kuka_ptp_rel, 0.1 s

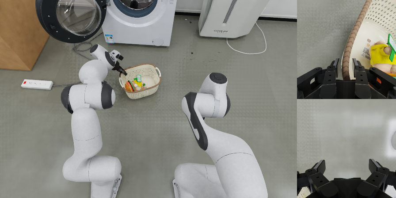R joints -1 -41 1 -153 0 112 45, 329 -250 306, -1 0 -100, -100 1 1, 85. L joints 5 37 1 -93 -38 131 24, 718 235 128, 16 -44 -88, -64 -73 24, 26. Camera -100 1 1175, 50 2 -87, 7 -100 1

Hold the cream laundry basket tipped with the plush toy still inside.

R: PTP_REL {A1 0.49, A2 3.79, A3 1.35, A4 3.10, A5 1.28, A6 0.78, A7 2.56}
L: PTP_REL {A1 -0.15, A2 0.00, A3 0.15, A4 0.06, A5 0.27, A6 -0.05, A7 -0.26}
L: GRIP(0.4)
